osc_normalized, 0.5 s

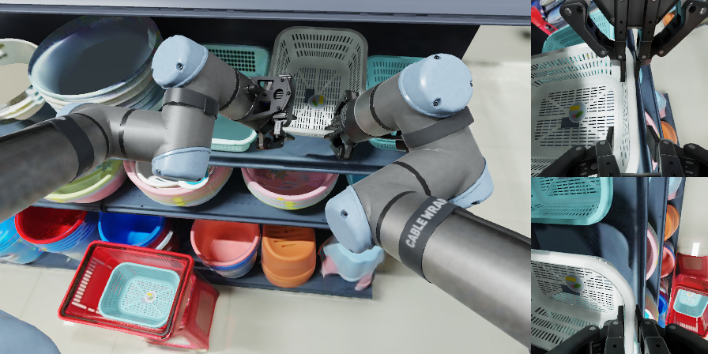R 529 -98 187, 43 31 -85, -90 8 -43, 15. L 538 -12 191, 32 -51 -80, -91 8 -41, 41. Camera 74 -18 744, 52 7 -85, 8 -100 -4

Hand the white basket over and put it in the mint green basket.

[0.000, 0.000, 0.000, 0.000, 0.000, 0.000, 1.00, -0.001, 0.001, 0.001, 0.000, 0.000, 0.000, 0.04]
